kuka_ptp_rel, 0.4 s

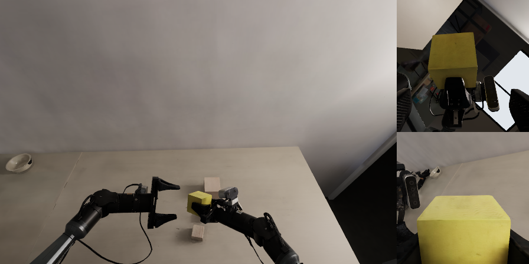R joints 27 61 -38 85 30 -56, 247 -67 304, 52 80 -31, 53 -58 -62, 59. L joints -22 77 -55 -81 61 -28, 237 22 341, 14 -95 -28, 66 -13 74, 96. Camera -42 -63 950, 70 0 -71, -1 -100 -1

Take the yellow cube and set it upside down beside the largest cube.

R: PTP_REL {A1 -0.02, A2 0.02, A3 -0.03, A4 0.39, A5 -0.23, A6 0.07}
R: GRIP(18.0)
L: PTP_REL {A1 -0.19, A2 -0.64, A3 0.18, A4 0.24, A5 -0.66, A6 -0.62}
L: GRIP(95.2)
